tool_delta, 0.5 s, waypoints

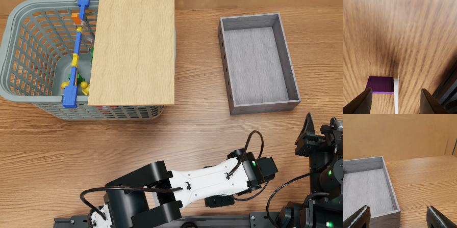R 333 670 222, 20 18 96, 98 0 -20, 53. L 72 844 75, -25 97 -5, 17 -1 -99, 44. Camera 895, -3 94 34, 100 4 0

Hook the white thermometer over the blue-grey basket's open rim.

R500500500500500500501 L495500538500499500501
